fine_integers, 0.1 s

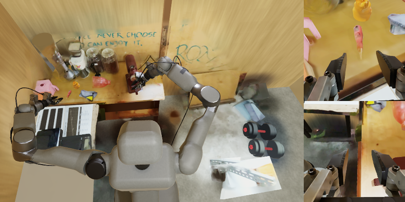R 551 78 221, -7 71 -70, 100 10 0, 37. L 554 655 82, 70 -24 -67, -31 -95 1, 42. Camera -155 -30 1235, 50 -2 -87, -3 -100 1
55134,7813,22126,-16567,-18286,-6983,3667,55432,65534,8211,27193,-4309,11980,4159

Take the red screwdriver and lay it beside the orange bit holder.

55140,7812,22122,-16568,-18285,-6984,3816,55808,65253,8885,27063,-4340,12104,4176
